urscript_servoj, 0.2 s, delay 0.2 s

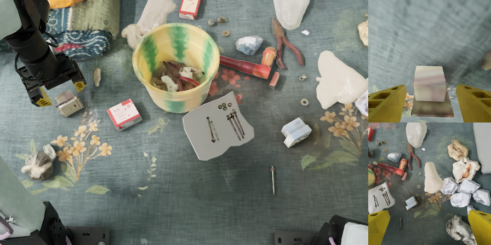R joints -12 77 97 -82 -5 -12, 276 -308 317, 49 -2 -87, 1 -100 2, 94. L joints 7 111 77 -64 2 -24, 315 292 46, -14 -5 -99, 52 -86 -3, 61. Camera -6 -7 690, 37 4 -93, 3 -100 -3
servoj([-0.2114, 1.3355, 1.7013, -1.4354, -0.0870, -0.2106]) # right
rq_move(0) # right
servoj([0.1221, 1.9413, 1.3446, -1.1204, 0.0325, -0.4272]) # left
rq_move(90) # left

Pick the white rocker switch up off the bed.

servoj([0.1199, 1.9616, 1.2882, -1.0274, 0.0073, -0.4252]) # left
